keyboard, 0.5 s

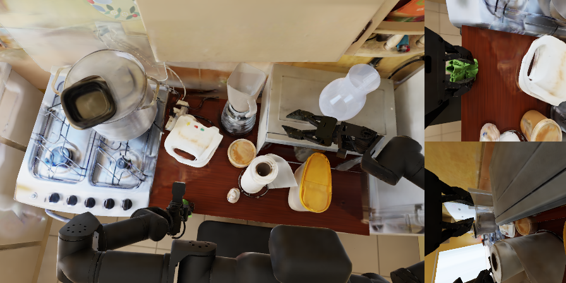R 254 872 344, -78 46 43, -48 0 -88, 37. L -127 1221 92, 4 95 32, 99 0 -12, 41. Camera 1244, 0 96 30, 100 0 0

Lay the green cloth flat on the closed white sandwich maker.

R> x1 L> a1 s11 x1
